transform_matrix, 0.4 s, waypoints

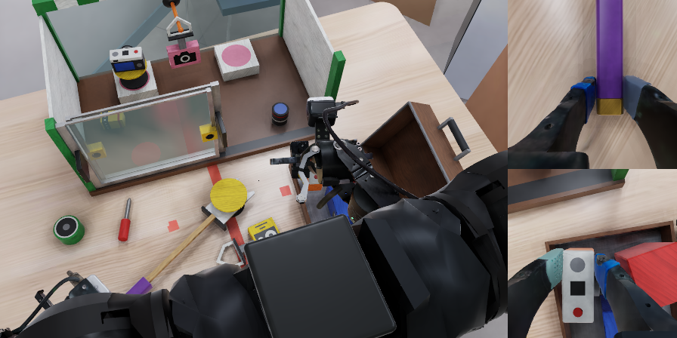R 309 -175 64, 51 -14 -85, -28 -96 0, 26. L 166 229 25, 29 -52 -80, -88 -47 -2, 20. Camera -51 66 787, 45 -16 -88, -34 -94 0
right matrix: 0.817 -0.275 0.507 0.309 -0.236 -0.961 -0.142 -0.175 0.527 -0.003 -0.850 0.064; gripper: 0.026
left matrix: 0.371 -0.881 0.293 0.166 -0.714 -0.472 -0.517 0.229 0.594 -0.017 -0.804 0.025; gripper: 0.020

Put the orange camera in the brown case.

right matrix: 0.800 -0.284 0.529 0.304 -0.238 -0.959 -0.154 -0.174 0.551 -0.003 -0.835 0.048; gripper: 0.014
left matrix: 0.371 -0.881 0.294 0.166 -0.713 -0.473 -0.517 0.229 0.595 -0.018 -0.804 0.025; gripper: 0.007
